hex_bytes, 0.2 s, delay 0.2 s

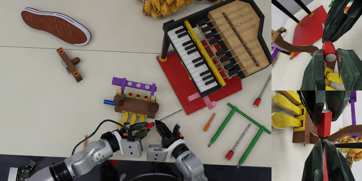R 69 842 165, -51 38 77, 6 -88 47, 4. L 34 832 151, 84 29 45, 20 62 -76, 17. Camera 933, 0 95 31, 100 0 0

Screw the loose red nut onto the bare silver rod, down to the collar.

7FF8118068077F57EBFFF7F480C8028017F5823965
